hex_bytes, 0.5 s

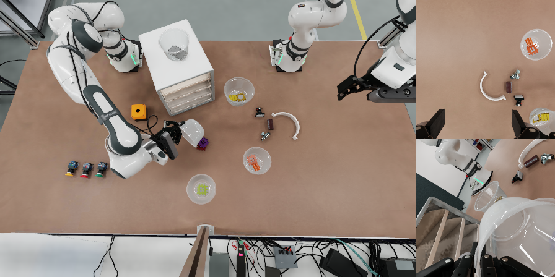R -136 839 347, 61 36 71, 27 75 -61, 8. L 458 565 319, 3 100 0, -100 3 2, 89. Camera 1050, -2 95 31, 100 2 0

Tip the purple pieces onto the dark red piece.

62E6E85F15B45FC8F9EB8800800800800800800000
